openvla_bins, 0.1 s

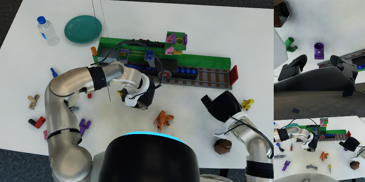R 284 59 682, 29 5 95, -78 -56 27, 55, tips -18 46 134, -20 111 132, -51 38 63. L -31 33 682, -61 22 76, 72 56 41, 14, tips 3 69 124, 4 90 130, 43 37 57. Camera 699, 0 -44 -90

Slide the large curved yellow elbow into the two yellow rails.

128 128 128 128 128 128 141 128 128 128 128 128 128 128 128 128 129 125 130 140 128 136 0 128 128 128 128 128 128 128 128 128
